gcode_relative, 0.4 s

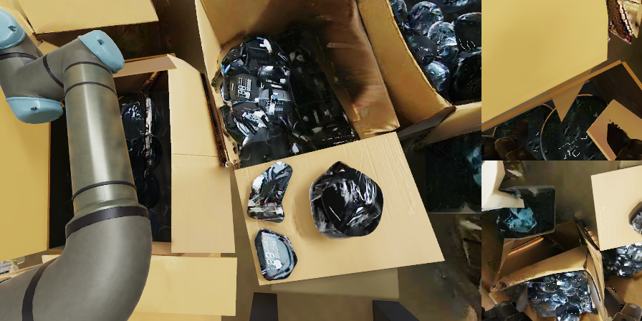R 378 -285 610, 48 1 -88, 2 100 2, 87. L 710 815 248, -4 46 -89, 93 -32 -21, 88. Camera 454 196 847, 12 12 -99, 1 -99 -12

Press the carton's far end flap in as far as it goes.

T2 G91 G1 X-0.4 Y0.2 Z-3.0
